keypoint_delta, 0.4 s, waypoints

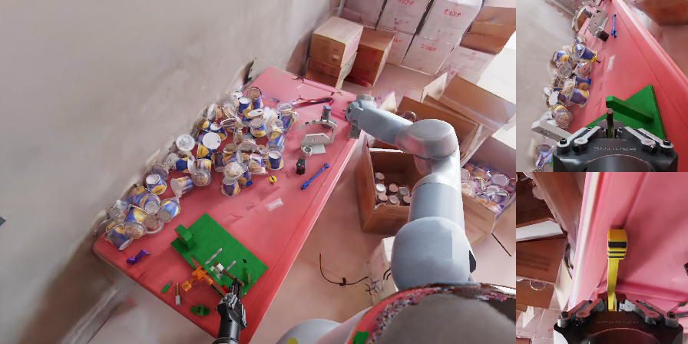R 428 891 965, 24 71 67, -95 2 32, 10. L -57 796 235, 5 42 90, 44 80 -40, 9. Camera 906, 0 80 60, 100 0 0

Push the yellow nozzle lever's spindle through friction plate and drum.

R501492500491501502510500496 L500500500496493503504507496
